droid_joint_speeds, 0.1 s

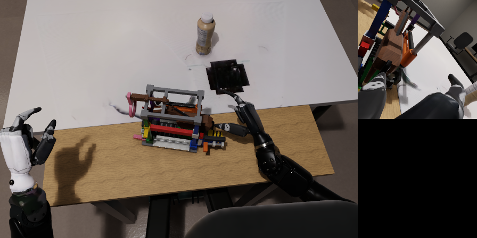R joints -30 -33 44 -1 5 7 -30, 507 -95 138, 49 84 -24, 75 -26 61, 91, tips 0 64 174, -2 166 176, -14 100 120, -32 100 120, -50 102 118. L joints -7 34 17 -23 15 1 7, 420 344 322, 80 -60 1, 36 50 79, 33, tips -1 97 165, -5 146 174, 7 102 116, 26 106 115, 44 111 111. Camera 117 64 872, 44 -3 -90, -8 -100 0

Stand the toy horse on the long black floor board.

[-0.04, 0.09, 0.03, 0.03, -0.03, 0.07, -0.02, 0.04, 0.000, 0.000, 0.000, 0.000, 0.000, 0.000, 0.000, 0.000, 0.000, 0.000, 0.000, 0.000, 0.000, 0.000, 0.000, 0.00, 0.00, 0.00, 0.00, 0.00, 0.00, 0.00, 0.60, 0.000, 0.000, 0.000, 0.000, 0.000, 0.000, 0.000, 0.000, 0.000, 0.000, 0.000, 0.000, 0.000, 0.000, 0.000]
